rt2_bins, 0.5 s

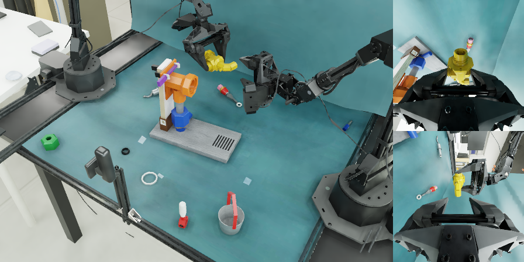R 167 -46 165, 29 94 -17, 4 17 98, 63. L 184 66 150, -6 -37 -93, 95 -30 5, 60. Camera -682 -439 796, 61 40 -69, 55 -84 0

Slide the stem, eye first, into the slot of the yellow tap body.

0 128 128 128 128 128 128 15 132 117 124 129 137 144 187
